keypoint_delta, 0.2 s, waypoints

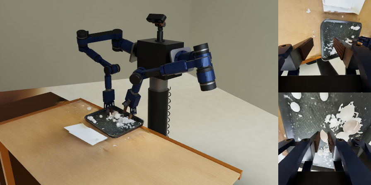R -219 767 1650, 0 100 -1, 62 0 78, 19. L -75 663 1409, -26 92 29, -62 -39 68, 49. Base. Camera 846, 0 34 94, 100 0 0

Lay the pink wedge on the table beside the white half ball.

R474502510507501507497500495 L500499500498498504504502498
